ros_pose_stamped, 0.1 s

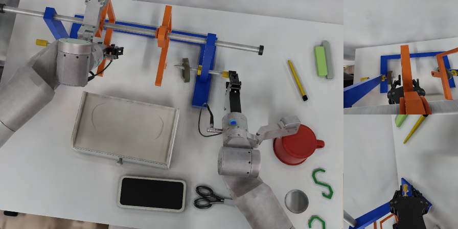R 504 -85 64, 87 7 -50, -50 3 -87, 30. L 536 228 107, 51 -3 -86, -5 -100 0, 24. Camera 129 14 1100, 25 3 -97, 13 -99 0
right_pose: {position: {x: 0.5043, y: -0.0853, z: 0.0644}, orientation: {x: -0.616, y: 0.607, z: -0.327, w: 0.380}}
right_gripper: {position: 0.0296}
left_pose: {position: {x: 0.5362, y: 0.2284, z: 0.1074}, orientation: {x: 0.964, y: -0.022, z: 0.264, w: 0.007}}
left_gripper: {position: 0.0243}

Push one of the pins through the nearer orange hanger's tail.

right_pose: {position: {x: 0.5162, y: -0.0861, z: 0.0607}, orientation: {x: -0.615, y: 0.607, z: -0.329, w: 0.380}}
right_gripper: {position: 0.0297}
left_pose: {position: {x: 0.5313, y: 0.2274, z: 0.1161}, orientation: {x: 0.964, y: -0.023, z: 0.266, w: 0.008}}
left_gripper: {position: 0.0266}
